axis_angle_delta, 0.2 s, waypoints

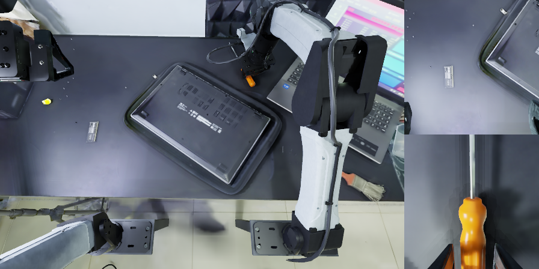R 501 -156 22, 14 6 -99, 35 -94 -1, 33. L 274 277 303, 46 0 -89, 2 -100 2, 98. Camera 55 2 557, 38 0 -93, 1 -100 0

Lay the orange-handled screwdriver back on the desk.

right position: 0.1 0.0 4.4; rotation: -0.14 0.99 0.02 0.1; gripper: 3.4
left position: 0.0 0.0 0.0
